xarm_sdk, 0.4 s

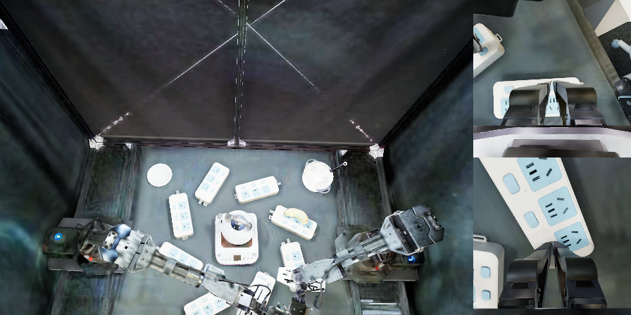R -104 -218 41, 0 -2 -100, -22 -98 2, 0. L -199 -92 100, -15 -42 -89, -90 43 -5, 0. Camera -225 13 1247, 44 -1 -90, 3 -100 2
right.set_servo_cartesian([-104.3, -217.7, 41.3, 178.7, -0.5, -12.6])
right.set_gripper_position(0)
left.set_servo_cartesian([-198.9, -91.6, 100.0, -176.7, -26.7, -117.3])
left.set_gripper_position(0)

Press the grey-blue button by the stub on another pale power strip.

right.set_servo_cartesian([-99.4, -220.2, 108.2, 193.9, 10.8, -15.5])
left.set_servo_cartesian([-197.9, -92.0, 91.2, -176.7, -25.8, -117.2])
